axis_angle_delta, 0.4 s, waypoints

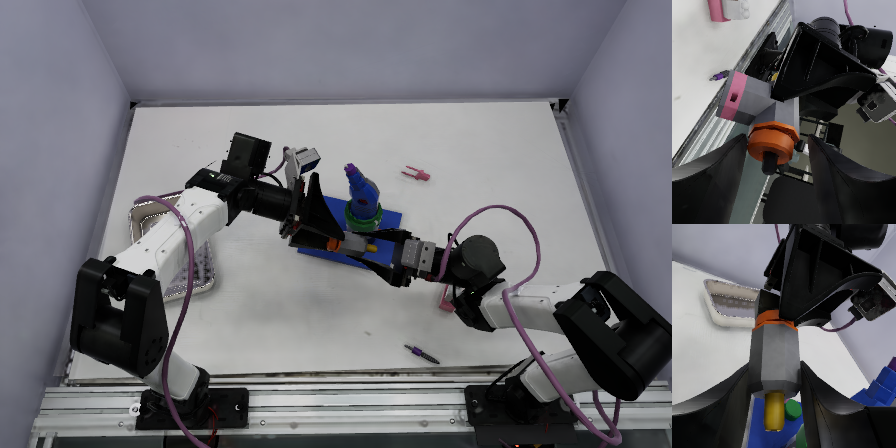R 231 1 216, 17 97 17, 84 -23 49, 38. L 242 43 230, -9 -93 -34, -10 -34 94, 51. Camera -155 47 969, 50 -1 -87, -1 -100 1

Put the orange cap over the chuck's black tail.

right gripper: 0.0
left position: 0.6 0.6 0.1; rotation: -0.81 0.53 0.26 1.9; gripper: 5.2
